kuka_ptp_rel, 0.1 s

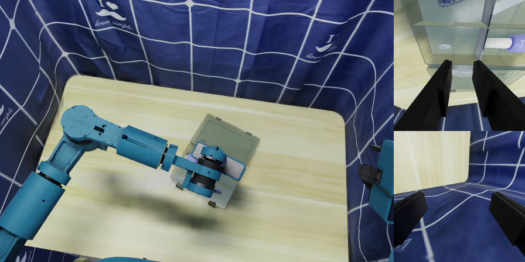R joints 79 108 64 116 -126 -38 35, 377 -395 362, 56 0 -83, 83 -1 56, 72. L joints -3 110 11 -81 -80 76 96, 415 -68 91, 25 -9 -97, 33 94 0, 22. Camera 70 -46 1138, 39 6 -92, 15 -99 0

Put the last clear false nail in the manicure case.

L: PTP_REL {A1 0.40, A2 0.01, A3 0.39, A4 -0.01, A5 0.36, A6 -0.27, A7 -0.18}
L: GRIP(17.3)
